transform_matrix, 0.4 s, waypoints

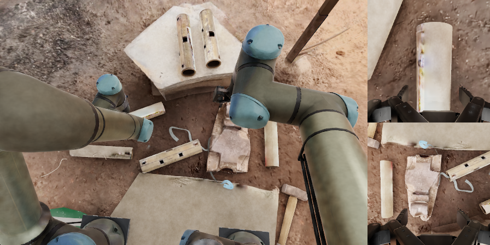R 461 -171 132, 0 0 -100, 0 100 0, 87. L 475 269 -143, -5 8 -100, 88 47 0, 87. Camera 161 -45 796, 33 5 -94, 8 -100 -2
right matrix: -1.000 -0.001 0.000 0.461 -0.001 1.000 -0.003 -0.171 0.000 -0.003 -1.000 0.132; gripper: 0.087
left matrix: -0.468 0.883 -0.046 0.475 0.879 0.470 0.079 0.269 0.092 -0.004 -0.996 -0.143; gripper: 0.087

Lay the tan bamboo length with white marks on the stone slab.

right matrix: -1.000 0.001 0.001 0.461 0.001 1.000 -0.003 -0.171 -0.001 -0.003 -1.000 0.132; gripper: 0.088
left matrix: -0.469 0.883 -0.038 0.476 0.879 0.470 0.078 0.269 0.087 0.003 -0.996 -0.152; gripper: 0.045
